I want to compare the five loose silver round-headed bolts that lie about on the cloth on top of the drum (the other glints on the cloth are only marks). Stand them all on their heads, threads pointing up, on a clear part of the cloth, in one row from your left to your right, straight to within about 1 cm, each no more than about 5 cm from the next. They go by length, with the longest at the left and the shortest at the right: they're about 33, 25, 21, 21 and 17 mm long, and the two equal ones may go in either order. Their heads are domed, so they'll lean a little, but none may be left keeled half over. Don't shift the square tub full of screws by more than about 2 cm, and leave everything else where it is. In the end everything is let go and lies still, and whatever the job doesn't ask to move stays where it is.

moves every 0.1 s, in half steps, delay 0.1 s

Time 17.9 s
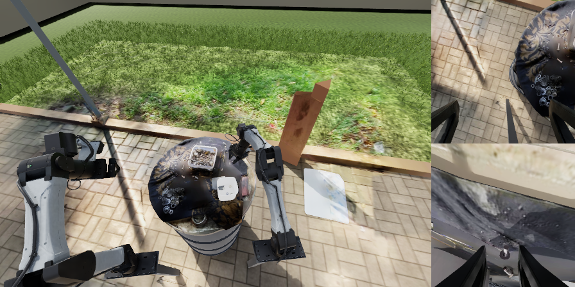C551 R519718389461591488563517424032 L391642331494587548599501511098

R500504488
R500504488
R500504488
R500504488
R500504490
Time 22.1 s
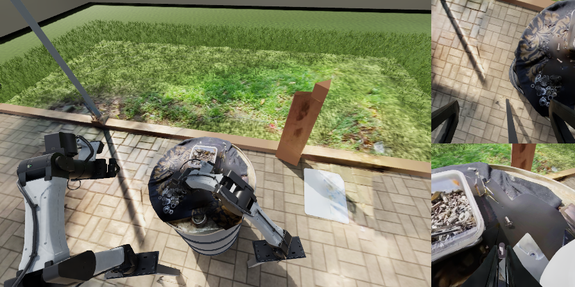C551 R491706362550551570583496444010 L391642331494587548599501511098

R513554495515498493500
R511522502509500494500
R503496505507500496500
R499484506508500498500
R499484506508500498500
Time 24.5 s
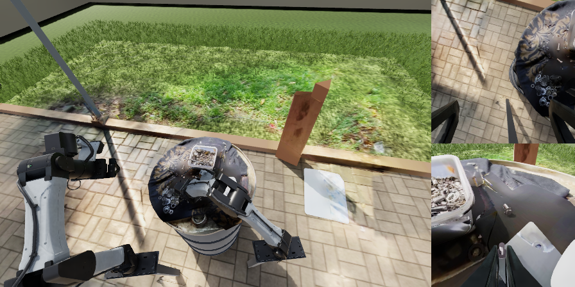C551 R493716361551543575584497445010 L391642331494587548599501511098

R498512500
R498510500
R498510500
R498510500
R500510500
R500506500
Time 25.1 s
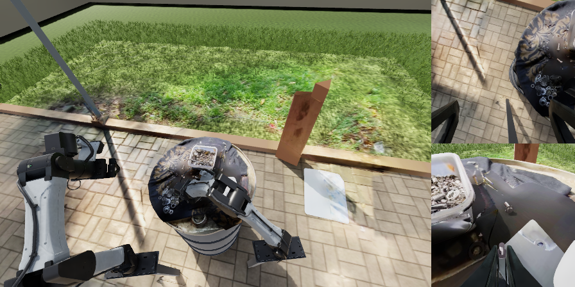C551 R492717361551543575584497445010 L391642331494587548599501511098

R502504498
hold
hold
R502502500500500500525
R502502500500500500525
R502502498500500500513
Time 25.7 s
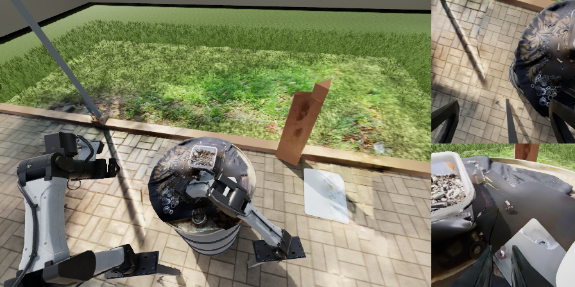C551 R492717361550543575584498445027 L391642331494587548599501511098

hold
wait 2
R493470504501500506500
R480436510504498511500
R477414509492494510500
R477392507481490506500
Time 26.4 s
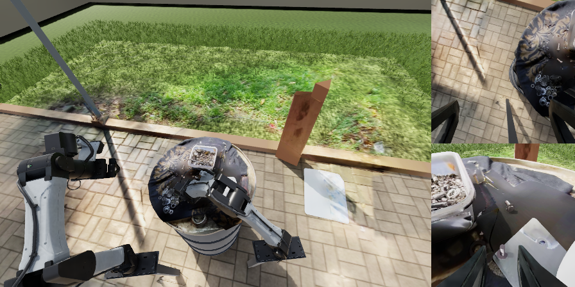C551 R492717361550543575584498445034 L391642331494587548599501511098

R470366504454474503500
R468356502429460502500
R457380499417436505505
R449412498414418509505
R442462487420396506500
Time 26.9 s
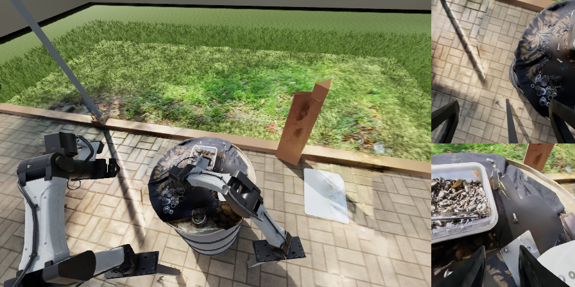C551 R487696361536567565592484465037 L391642331494587548599501511098

R431492479428380508500
R422492477447368513500
R416484476465360517500
R414468481486358523500
R419458482504358528500
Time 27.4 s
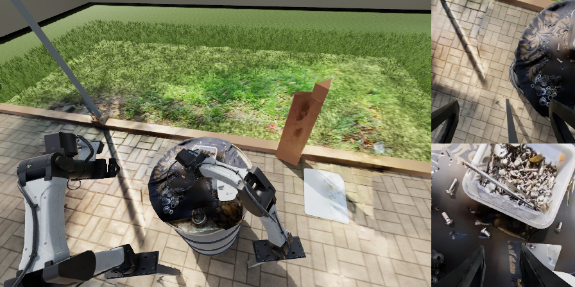C551 R473696361489588546593493536038 L391642331494587548599501511098

R442476485518374527500
R461498490526388527500
R497552486515426515500
R523590485503458505500
R523582485498478500500
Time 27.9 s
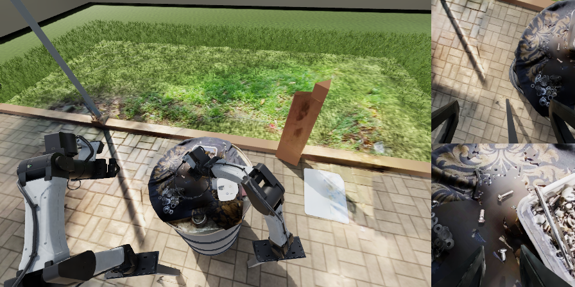C551 R465703363451580535556498583038 L391642331494587548599501511098

R516568491496486501500
R509538492496490501500
R503512495498492502500
R500496500499492504500
R498494500499494504500
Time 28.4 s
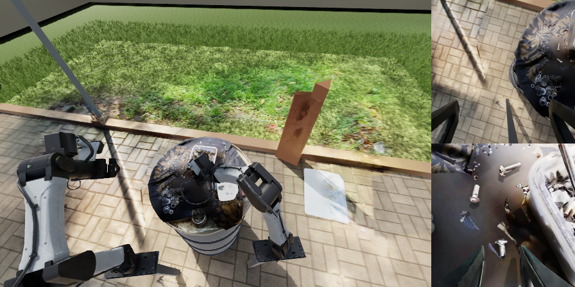C551 R469714361451581532553498585038 L391642331494587548599501511098

R498494500499494504500
R498494500499494504500
R498494500499494504500
R498496500
R498496500
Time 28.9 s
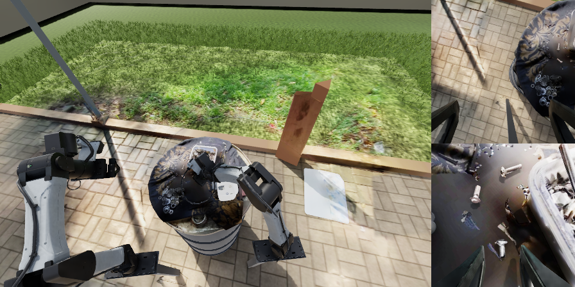C551 R469714362449580531551499586038 L391642331494587548599501511098

hold
hold
hold
hold
R500508502
R500520502
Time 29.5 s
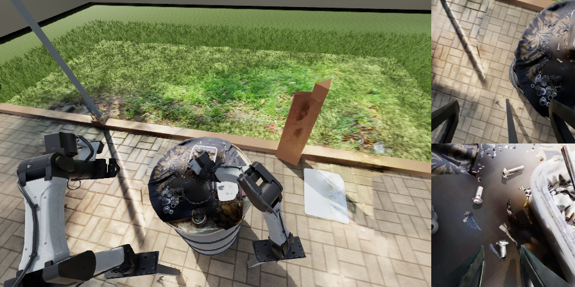C551 R468713362448580530550500587038 L391642331494587548599501511098

R502532500500498500500
R505542497
R507540494497498496493
R505532495497498496493
R503520495498498498486
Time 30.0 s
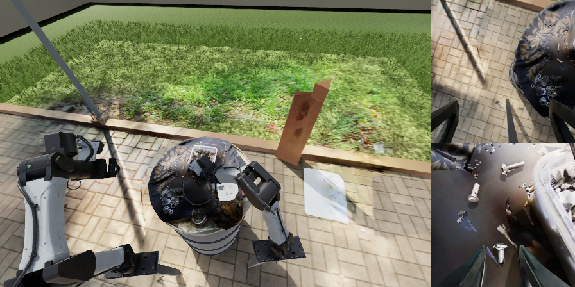C551 R468717362447579531549499587034 L391642331494587548599501511098

R503516495498500498489
R503514495498500498495
R504512497
R502512498
R502512498
R502510498498500498486
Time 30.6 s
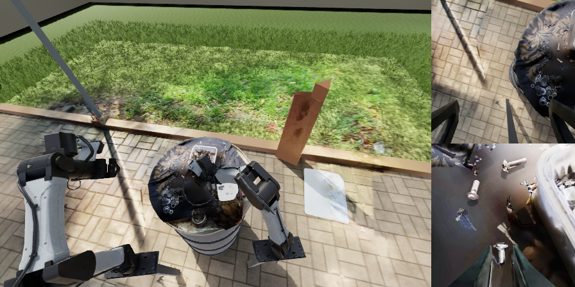C551 R468718362446579530549500587022 L391642331494587548599501511098

R502506498498500498486
R502506500500500498494
R502506500
R502506500
R502504500
R492462510505502503490
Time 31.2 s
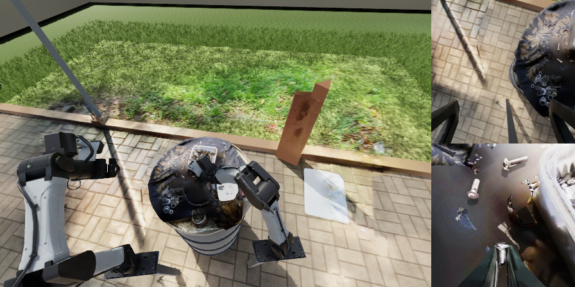C551 R468719362446579530549500587013 L391642331494587548599501511098

R482418520510502510490
R476402513510506508490
R471386506510510510490
R467374500511532512490
R463374489509550514490
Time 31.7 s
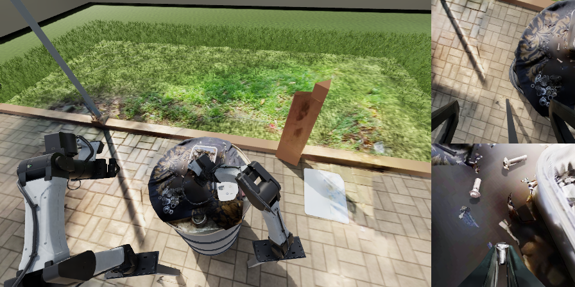C551 R468716361449581529551501586013 L391642331494587548599501511098

R472412475506560511490
R488452470504564509490
R497474466506556511490
R504486458506546511490
R502500471506530509490
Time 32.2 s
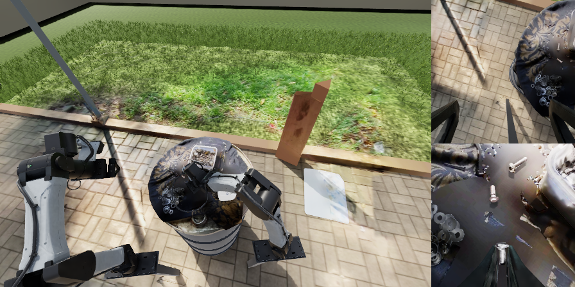C551 R464713351460582541572500570013 L391642331494587548599501511098

R499510484505520505490
R497506496505514505490
R498510498505508503490
R506512507505508503490
R511508516505510503490
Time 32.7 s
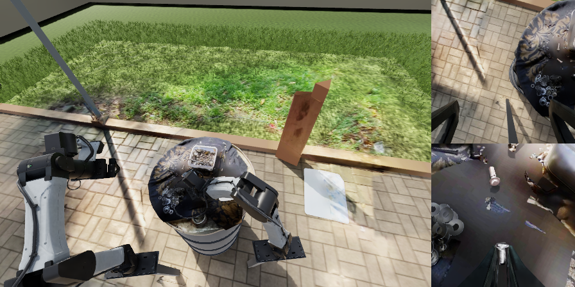C551 R465718348462581545577500564013 L391642331494587548599501511098

R511500516504510501490
R510500510502508500490
R510500508502508500514
R510500508502508500512
R510500508502508500508
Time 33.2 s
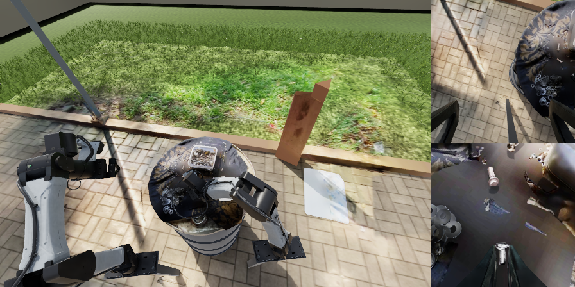C551 R464719349462580546577500564019 L391642331494587548599501511098

R509498506502508500500
R509500506502508500500
R507500505
R505492503500504500507
R504486501500502500507
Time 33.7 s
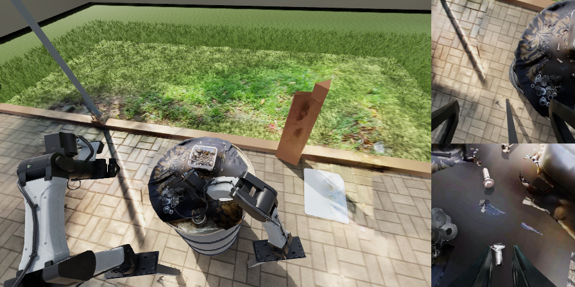C551 R465719349463580548579500561025 L391642331494587548599501511098

R502484500500500500511
R500480498500498500508
R497482496
R493482495
R493480495
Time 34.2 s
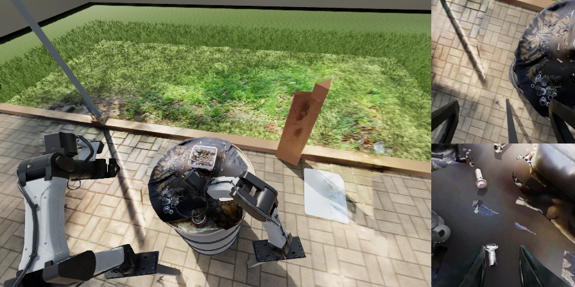C551 R466719350465580549580499559037 L391642331494587548599501511098

R493482495
R493480495
R491480496
R489482498
R485482499501496504500
R487484498501496504500
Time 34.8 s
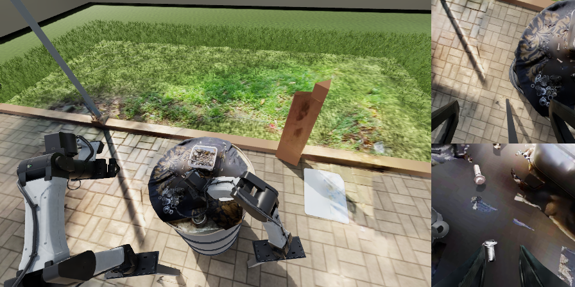C551 R467719350466581548580498559037 L391642331494587548599501511098

R486484501503496505500
R489484504503498505500
R491484506
R491486506
R493488506
